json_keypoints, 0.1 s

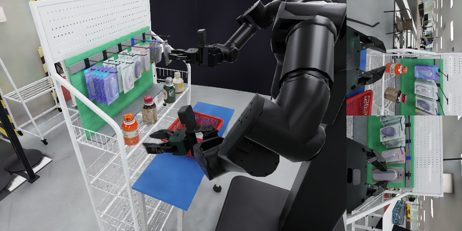R 573 -194 239, 100 4 -5, 4 -100 0, 37. L 415 314 87, 96 0 -30, 0 -100 0, 50. Camera 50 872 618, 36 -76 -54, -91 -42 0
{"right": {"points": [453.4, -197.9, 245.2, 572.2, -165.1, 239.1, 574.2, -222.1, 239.2]}, "left": {"points": [300.4, 314.8, 122.8, 415.0, 279.1, 87.4, 415.2, 349.6, 87.2]}}

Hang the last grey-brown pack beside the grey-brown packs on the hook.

{"right": {"points": [463.6, -198.5, 243.8, 582.7, -173.1, 237.6, 584.1, -215.6, 237.7]}, "left": {"points": [300.5, 314.8, 122.7, 415.1, 278.7, 87.3, 415.3, 350.1, 87.1]}}
